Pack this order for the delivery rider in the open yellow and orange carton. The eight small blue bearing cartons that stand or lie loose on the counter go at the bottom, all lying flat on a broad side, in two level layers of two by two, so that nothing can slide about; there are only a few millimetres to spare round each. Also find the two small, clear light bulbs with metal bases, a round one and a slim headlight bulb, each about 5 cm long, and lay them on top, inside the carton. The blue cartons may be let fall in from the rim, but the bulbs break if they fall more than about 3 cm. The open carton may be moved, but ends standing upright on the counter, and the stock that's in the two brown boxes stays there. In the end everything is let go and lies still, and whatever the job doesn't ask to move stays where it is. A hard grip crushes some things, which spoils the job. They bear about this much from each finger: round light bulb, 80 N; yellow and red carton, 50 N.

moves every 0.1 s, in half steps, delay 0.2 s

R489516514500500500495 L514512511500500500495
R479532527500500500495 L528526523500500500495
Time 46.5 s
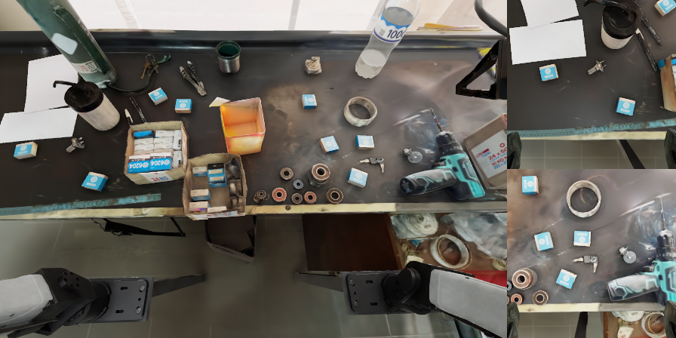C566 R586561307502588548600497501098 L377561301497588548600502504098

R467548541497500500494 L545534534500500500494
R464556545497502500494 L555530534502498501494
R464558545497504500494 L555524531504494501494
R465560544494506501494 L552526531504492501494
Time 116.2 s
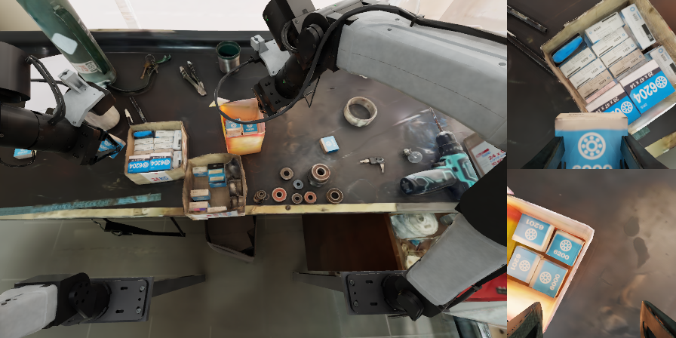C566 R512605336479591536582496557065 L428604308520590538588500453037

R534492476505454504500 L567482528500534497500
R536494475505452504500 L569488529500536497500
R540496473506448505500 L576494530500538497500
R533494475506454505500 L570498525500536497500
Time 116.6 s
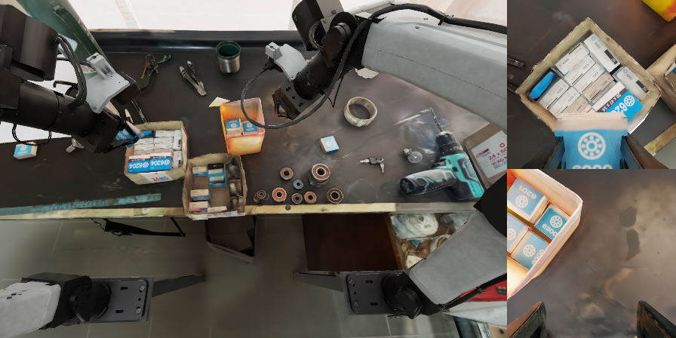C566 R520607335473591530569497572062 L439600311525591534579501439037

R536498475505452504500 L572502525500536497500
R535500472503448505500 L576506527500540497500
R532500469503454505500 L570506525500536497500
R534506471503452505500 L572512525498536496500
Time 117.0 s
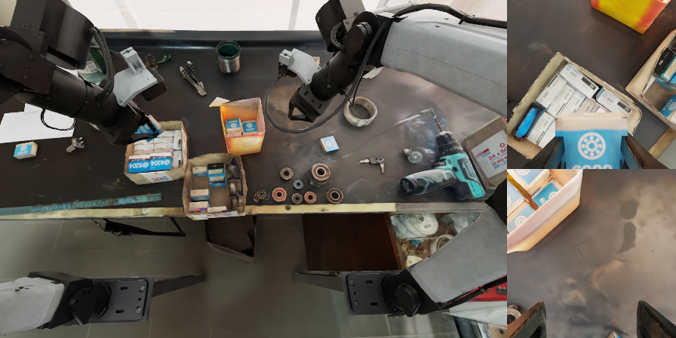C566 R527608335467591525554496584062 L450599315531591529567501425037

R533510468502450504500 L578512527500538497500
R531510471502454504500 L572514525500536497500
R533516472502454504500 L574520523498536496500
R534524471499452504500 L578520527500538497500
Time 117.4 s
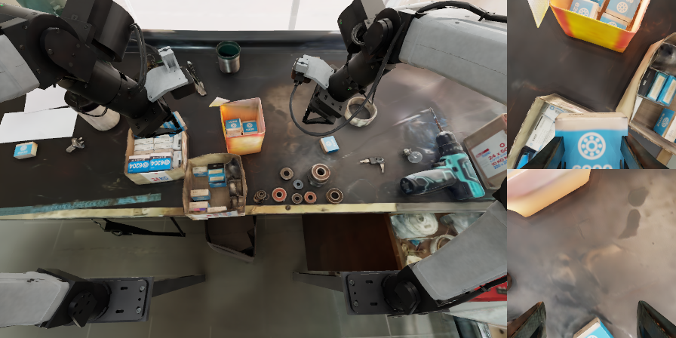C566 R535609333463591519537496593062 L462601318535591523552501414037

R533528472499454504500 L578520527498538496500
R536534478499452504500 L580526525498538496500
R539532477499450504500 L580530525498536496500
R533526481501454506500 L572528522498532496500
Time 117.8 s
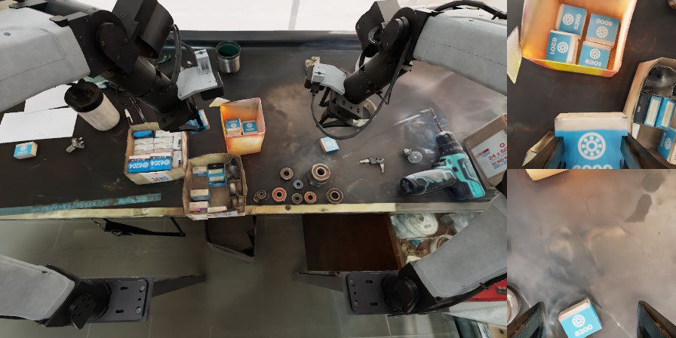C566 R542611332460591513522495598062 L472604321538591517538501407037

R534522489505454507500 L566528517497528497500
R532516492507456508500 L557524515497524497500
R529514493507460508500 L552522516498520496500
R525514492505466507500 L540520511498516496500
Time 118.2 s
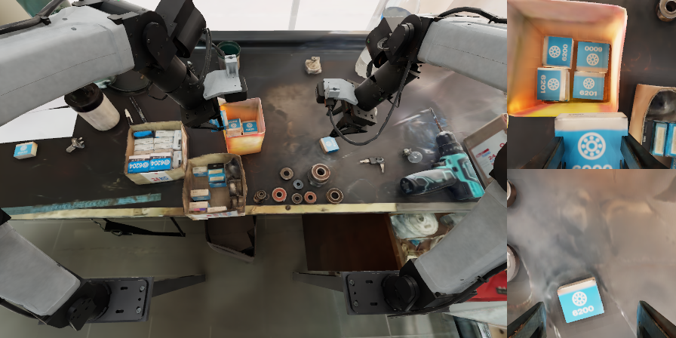C566 R551618329460591501500498600062 L484608325540591510522501402037

R516510493505472507500 L529518508497512497500
R513508493502476507500 L525516507497510497500
R511506493502480507500 L523514506497510497500
R508504493502484507500 L519516505495508496500
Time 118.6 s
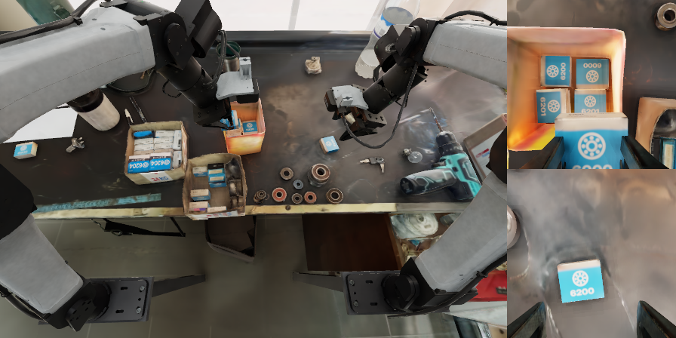C566 R556621329459591497486497599062 L489609326541591508516502401037

R506504492501486506500 L515514504495508496500
R506504492501486506500 L513514503495506496500
R508506493501488506500 L512512502495506496500
R505504494502490504500 L510512503495504496500
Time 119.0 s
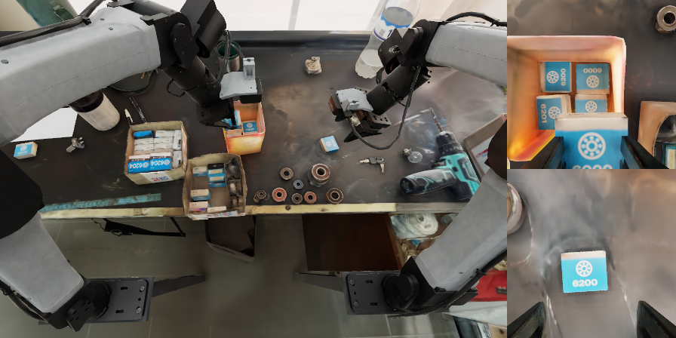C566 R559622329459591494480497598062 L490610327541591507514502401037

R499500494500492503500 L510512503497504497500
R495498493499494504500 L509512502
R495498493499496504500 L504506501
R495500493 L504500501
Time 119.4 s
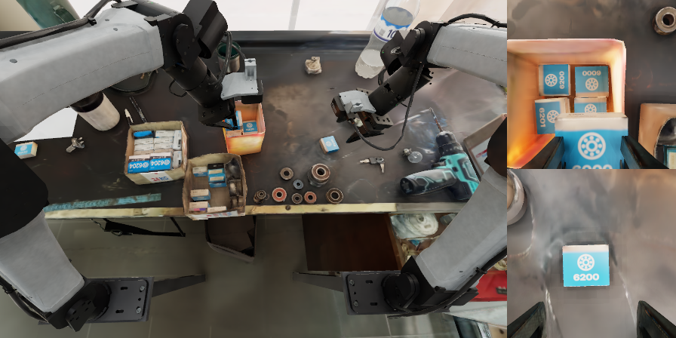C566 R560623329459591494477496597062 L491611327542591506513500401037

R495500493
R495500493
R495500493
R497500495
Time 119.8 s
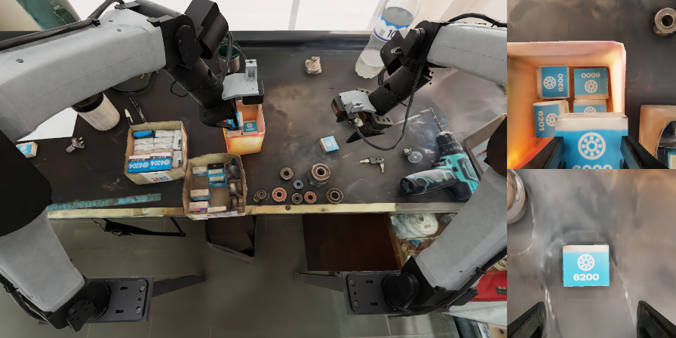C566 R560623329459591493475496597062 L492611327543590505512500401037

R498500496
R498502496
R500502497
R501502496
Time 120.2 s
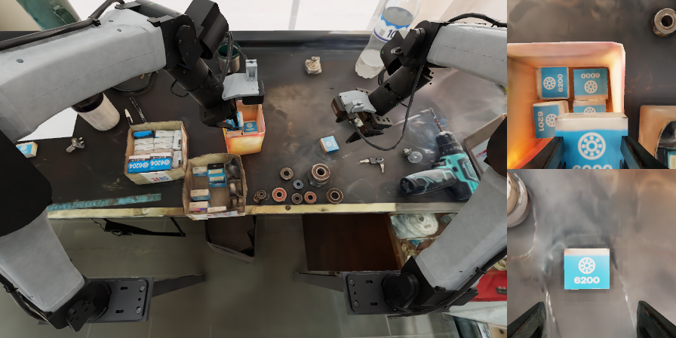C566 R560622328457590493475496597062 L492611327543590505512500401037

R501502496
R501502496
R501502496
hold
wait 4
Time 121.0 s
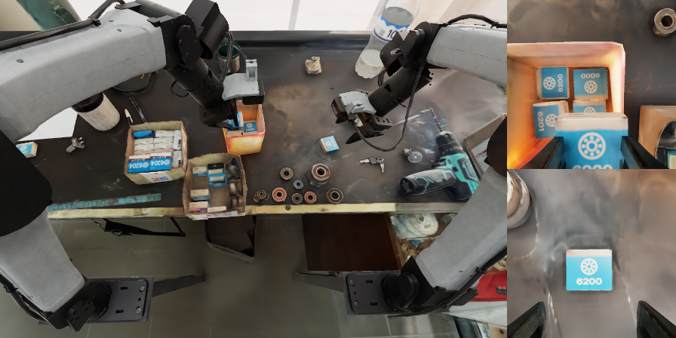C566 R560623328457590492475496597062 L492611327543590505512500401037

hold
R490520500 L499506502
R483536496 L496512502
R483534496 L497512500
R480532497 L494518498
R476532498 L491520495
R475532496 L489524494
